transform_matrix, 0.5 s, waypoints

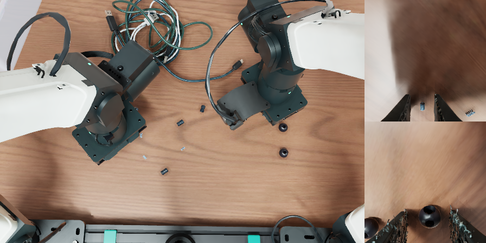R 249 -148 13, -1 0 -100, 85 53 -1, 36. L 174 119 13, -1 1 -100, 67 -74 -1, 21. Camera -8 -9 685, 32 2 -95, 3 -100 -1
right matrix: -0.526 0.850 -0.012 0.249 0.851 0.526 -0.002 -0.148 0.004 -0.011 -1.000 0.013; gripper: 0.036
left matrix: 0.741 0.671 -0.010 0.174 0.671 -0.741 0.005 0.119 -0.004 -0.011 -1.000 0.013; gripper: 0.021

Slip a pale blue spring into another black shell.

right matrix: -0.585 0.811 -0.008 0.251 0.811 0.585 -0.009 -0.149 -0.002 -0.012 -1.000 0.012; gripper: 0.014
left matrix: 0.752 0.660 -0.010 0.174 0.660 -0.752 0.008 0.119 -0.002 -0.013 -1.000 0.012; gripper: 0.000
